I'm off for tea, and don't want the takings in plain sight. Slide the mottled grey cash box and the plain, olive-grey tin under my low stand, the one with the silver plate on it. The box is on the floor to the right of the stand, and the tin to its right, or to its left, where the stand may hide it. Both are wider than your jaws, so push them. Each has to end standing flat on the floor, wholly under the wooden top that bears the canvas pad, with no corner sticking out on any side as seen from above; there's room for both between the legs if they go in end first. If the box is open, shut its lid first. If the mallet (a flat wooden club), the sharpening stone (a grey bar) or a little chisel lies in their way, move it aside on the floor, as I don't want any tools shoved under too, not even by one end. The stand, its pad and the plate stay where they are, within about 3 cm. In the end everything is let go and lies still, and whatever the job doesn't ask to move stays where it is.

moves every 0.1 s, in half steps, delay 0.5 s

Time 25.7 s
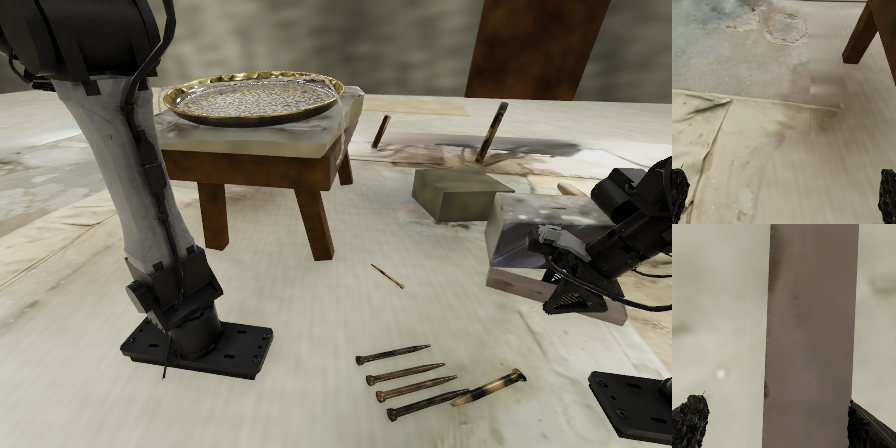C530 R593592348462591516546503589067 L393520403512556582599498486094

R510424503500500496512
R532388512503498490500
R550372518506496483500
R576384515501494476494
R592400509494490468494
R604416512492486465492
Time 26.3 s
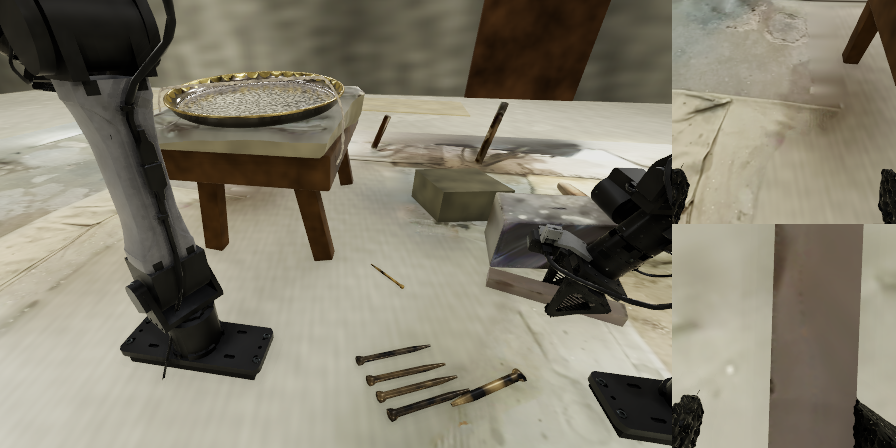C530 R593590347462591514546506589075 L393520403512556582599498486094

R613426517490484463500
R607446522490482465494
R598460527492480467500
R590472528493480471500
R567482522495486476500
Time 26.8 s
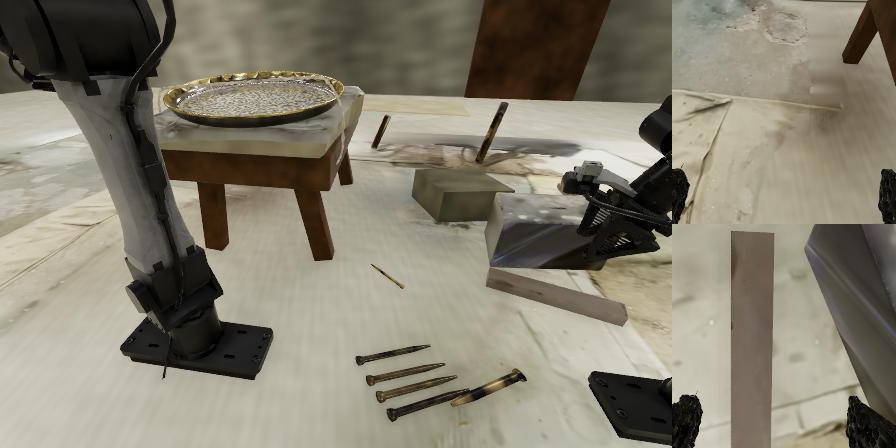C530 R604565353470594517547499588072 L393520403512556582599498486094

R570492532495486478500
R575500542496486480500
R589504556493484479500
R570504544498488482500
R564516545498486486500
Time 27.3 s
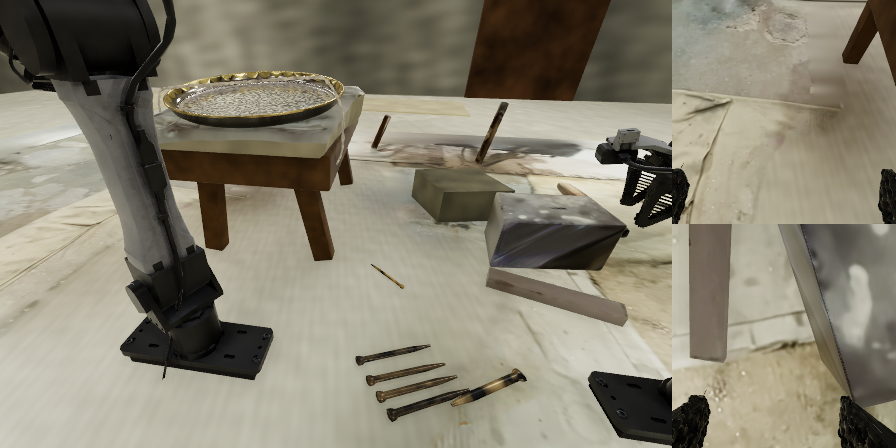C530 R621554358483598510540497591066 L393520403512556582599498486094

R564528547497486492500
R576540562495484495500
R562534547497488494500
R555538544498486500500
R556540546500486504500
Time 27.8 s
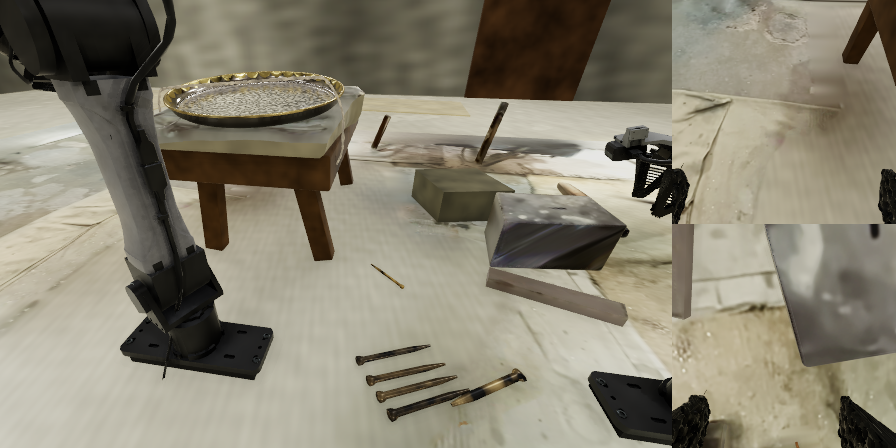C530 R632555365488599505534500594066 L393520403512556582599498486094

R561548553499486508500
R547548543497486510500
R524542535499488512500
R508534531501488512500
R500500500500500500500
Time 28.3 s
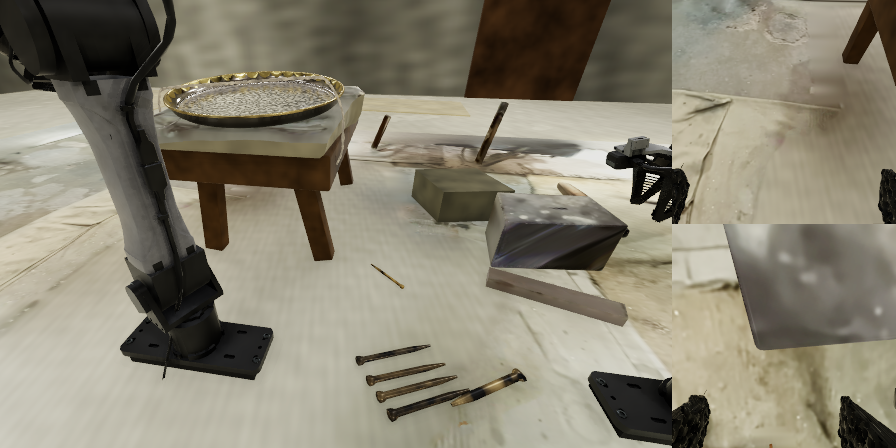C530 R642561372485599499528505596066 L393520403512556582599498486094

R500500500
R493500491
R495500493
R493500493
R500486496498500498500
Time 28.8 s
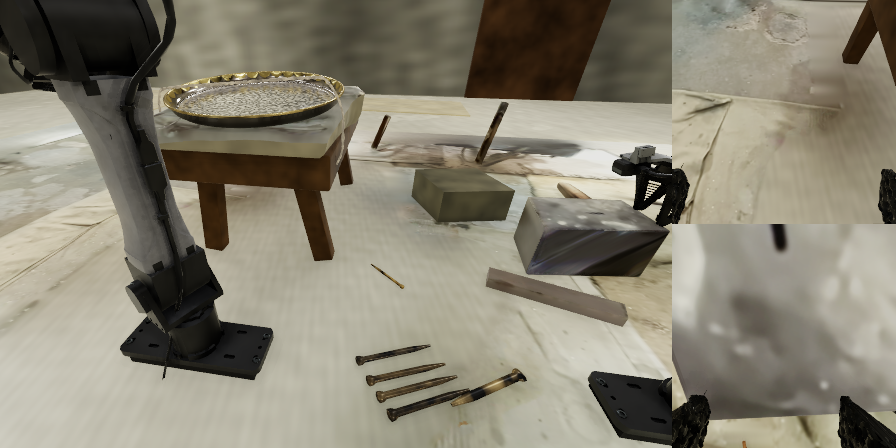C530 R650566377482598497526508596066 L393520403512556582599498486094

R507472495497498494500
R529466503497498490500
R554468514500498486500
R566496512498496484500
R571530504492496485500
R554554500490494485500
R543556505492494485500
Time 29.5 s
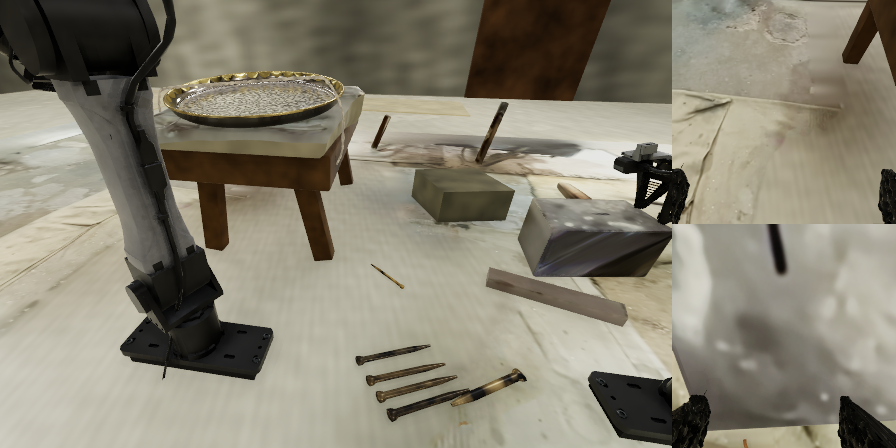C530 R650564377481598496525509596066 L393520403512556582599498486094

R536552512498494484500
R532544514500496484500
R530546517500496486500
R528544519502496486500
R526546517503496488500
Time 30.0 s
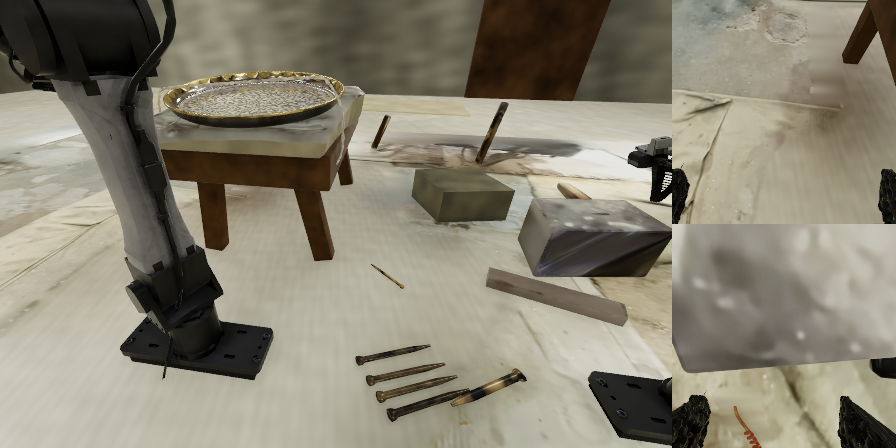C530 R657562378486599495525508596066 L393520403512556582599498486094

R524546517501496488500
R524542517503498488500
R524542517503498488500
R524542515501498490500
R524534517503498488500
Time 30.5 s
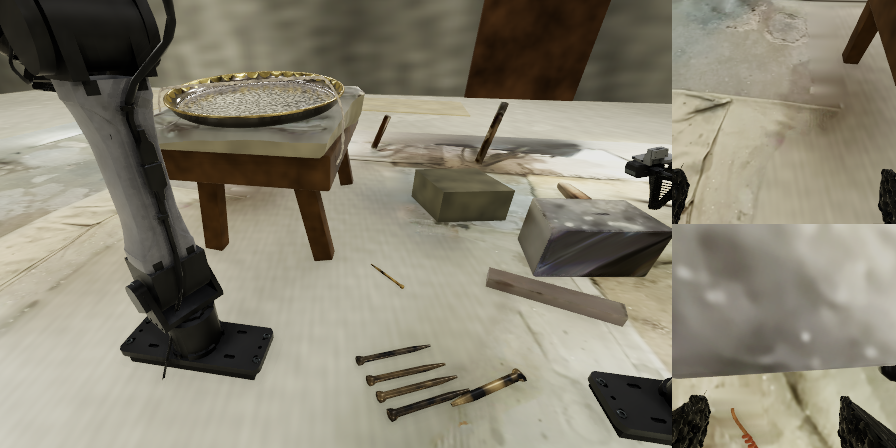C530 R658567378487599494525509596066 L393520403512556582599498486094

R524530517503498488500
R522528516503498490500
R522524516501498490500
R522524514501498490500
R519522512501498490500
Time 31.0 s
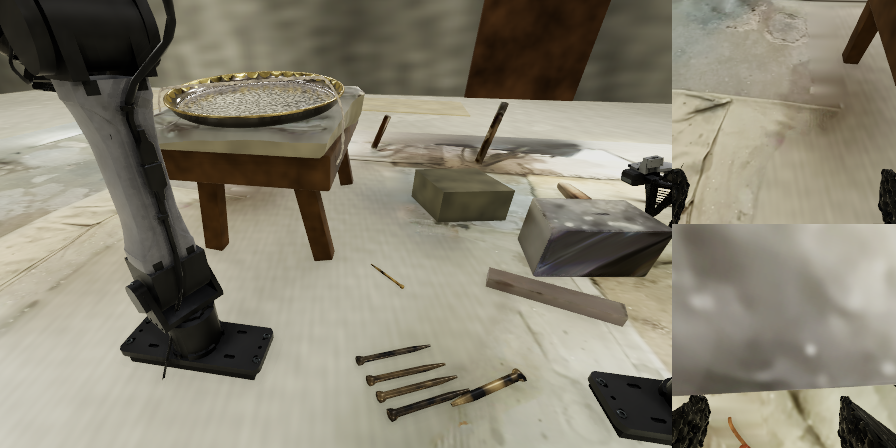C530 R658570377487599494525509596066 L393520403512556582599498486094

R515516510501498492500
R509508509
R505502505
hold
hold
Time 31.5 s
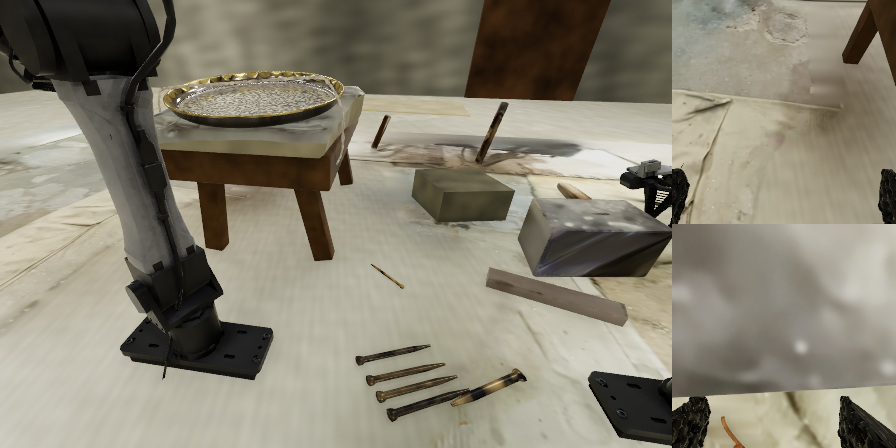C530 R660572378489599494525509597066 L393520403512556582599498486094

R496498500
R496498500
hold
hold
hold
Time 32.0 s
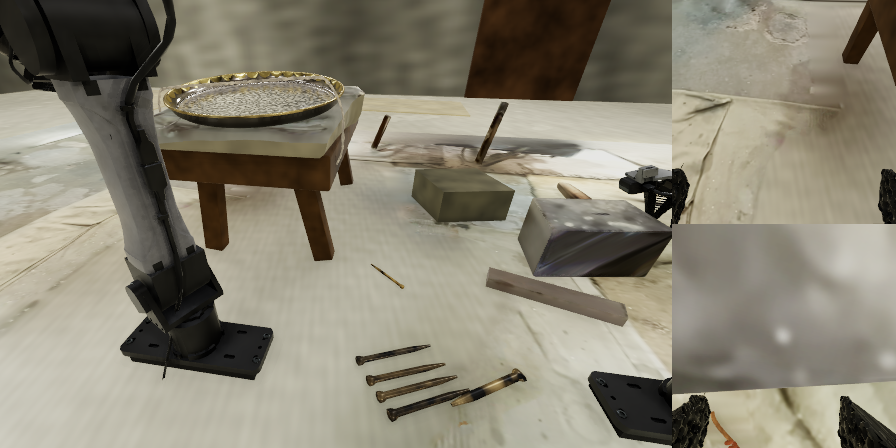C530 R662574379493600494524507597066 L393520403512556582599498486094

hold
R493496505502494502500
R487496510504488504500
R473496511504490504500
R463496510502494502500
R444496504501494508500
R432492504504496516500
R406488503503500526500
R381490502502502534500
R364488504501508542500
R351486503501512546500
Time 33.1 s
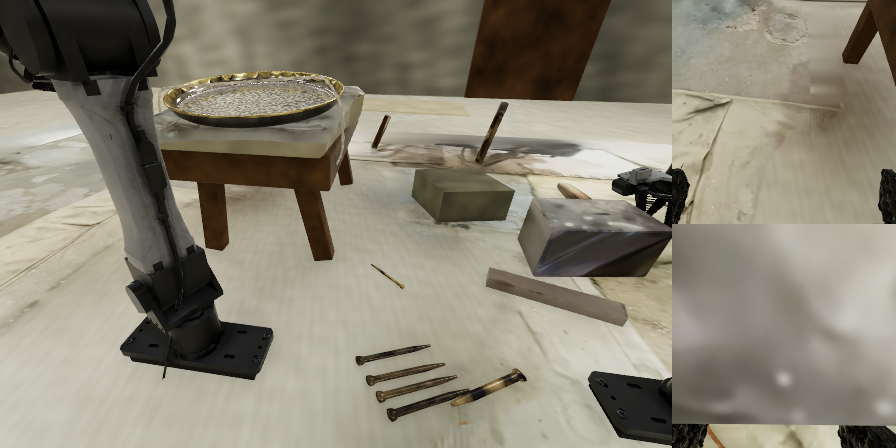C530 R659575380494600493518508598066 L393520403512556582599498486094

R347484504500516550500
R345480502500516550500
R347476502500518550500
R351472501500518550500
R354470505500518550500
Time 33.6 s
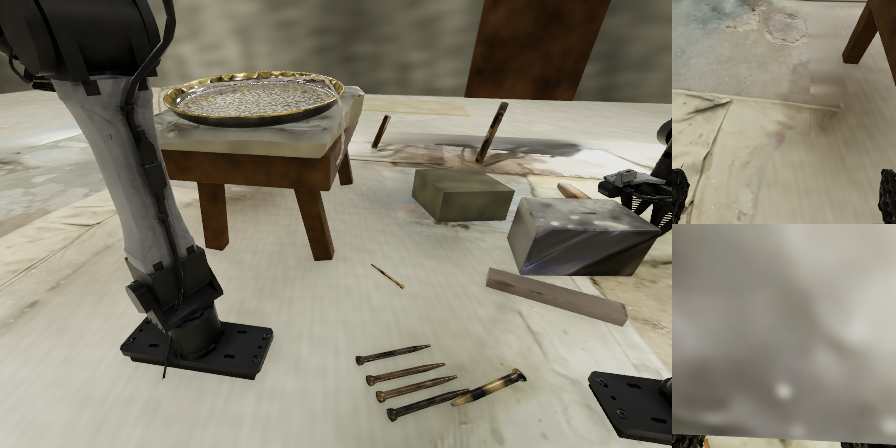C530 R651576381492599492516509598066 L393520403512556582599498486094

R356468509500518550500
R358466510502518548500
R359464514502518548500
R361462518504518548500
R366460524506518548500
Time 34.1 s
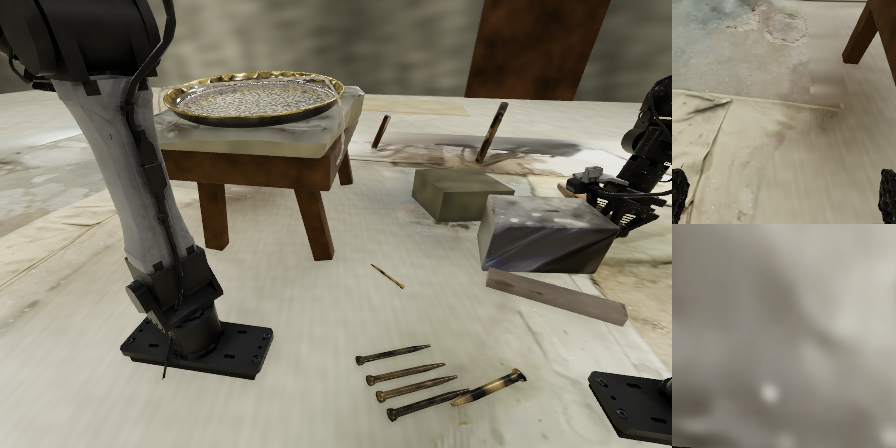C530 R633578383476597491518513597066 L393520403512556582599498486094

R368458527508518547500
R369456529510516549500
R367454532510516549500
R365454534512514551500
R365452536512514551500
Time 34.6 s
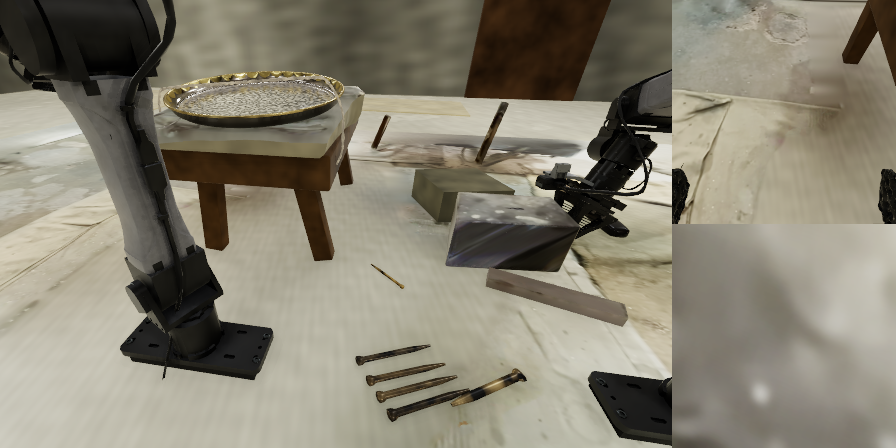C530 R615580384461591490520520596066 L393520403512556582599498486094

R367450538512514553500
R376450539512512551500
R388448537512512549500
R399450534509510545500
R421452529509508539500
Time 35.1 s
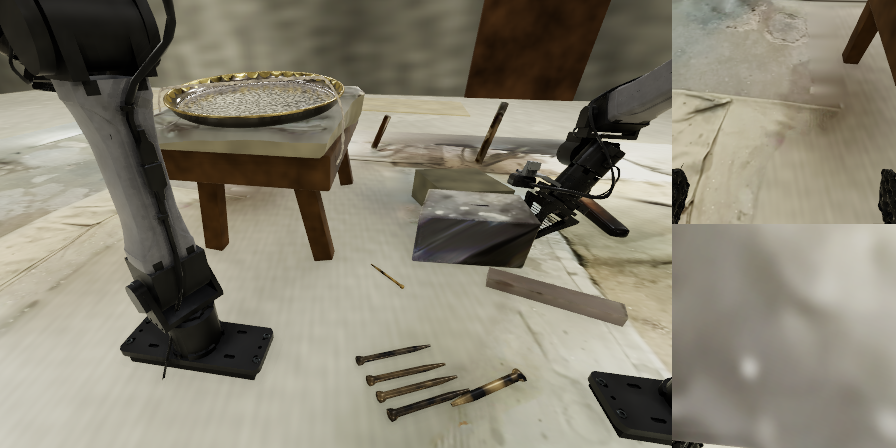C530 R599581386449585491522523595066 L393520403512556582599498486094

R429454526508506535500
R432458524508506533500
R434460524508506533500
R434460522508504531500
R438460521508504531500
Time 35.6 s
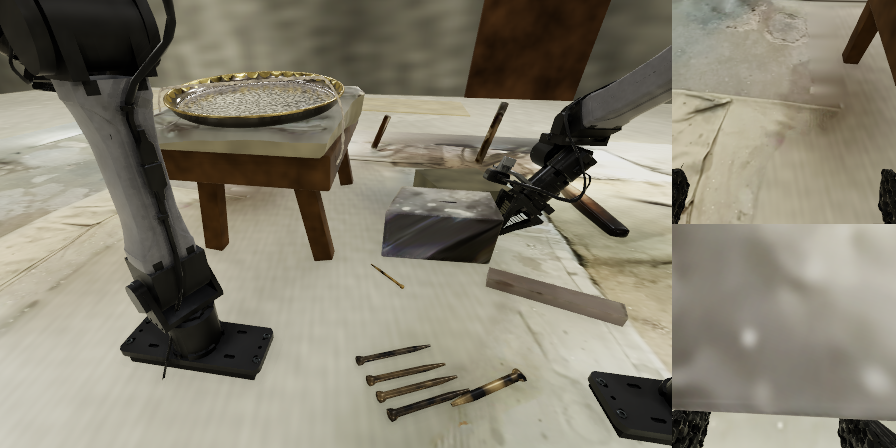C530 R584581390438578495522524595066 L393520403512556582599498486094

R438462521505502530500
R440462519505502530500
R442462519505502530500
R448464518505502530500
R452466518507500527500
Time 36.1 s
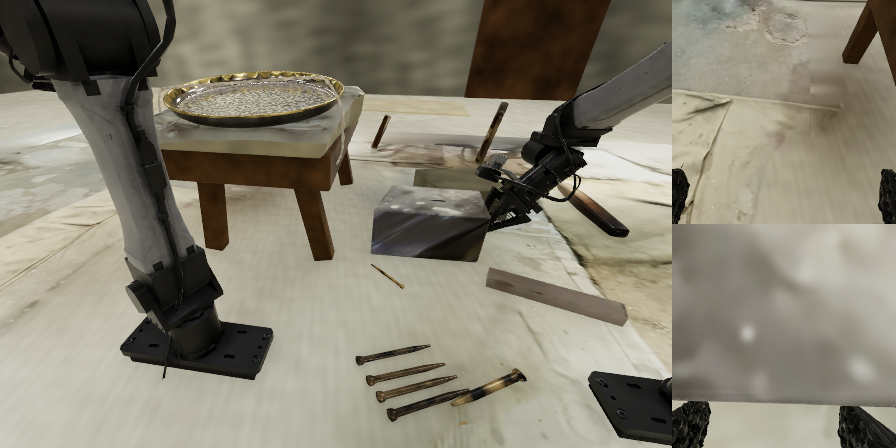C530 R580580391435576496523525594066 L393520403512556582599498486094

R455466515507500527500
R457466515507500525500
R459468515507500525500
R459468515507500525500
R463468512505500524500
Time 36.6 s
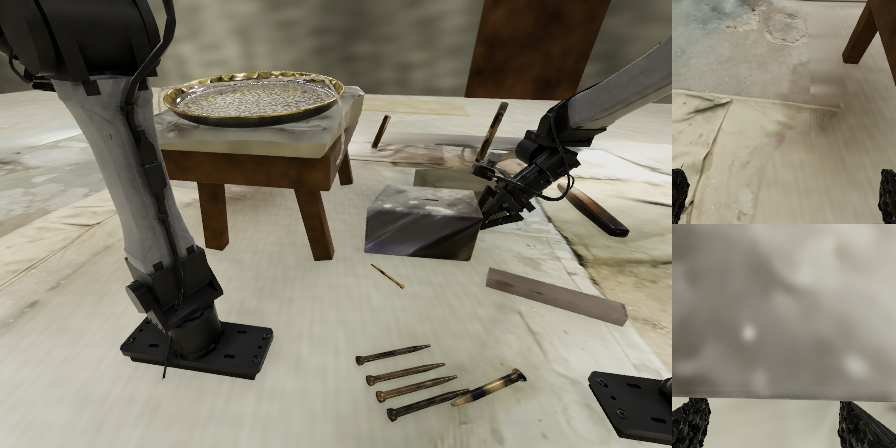C530 R577580392433574497523525594066 L393520403512556582599498486094

R469472510505500522500
R478476505502500518500
R484480504502500516500
R490484501501500512500
R494488499501500508500
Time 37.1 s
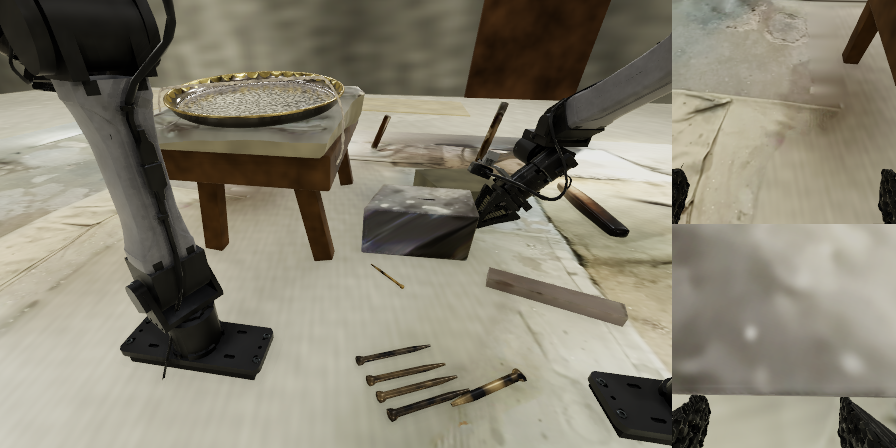C530 R575579393431572498523525594066 L393520403512556582599498486094

R498494498
hold
hold
R504500498
R504502498
